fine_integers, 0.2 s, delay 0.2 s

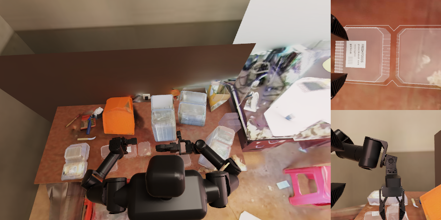R 309 60 306, 1 100 0, 0 0 -100, 51. L 381 336 88, 1 -1 -100, -99 -10 -1, 52. Camera -36 -8 1497, 49 -1 -87, -5 -100 -2
30949,5979,30602,-15709,86,-41,5085,38091,33638,8762,-23333,21034,-161,5210

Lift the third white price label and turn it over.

30948,5989,30614,-15701,81,-40,5144,35054,37948,9495,-23646,20766,-82,5016
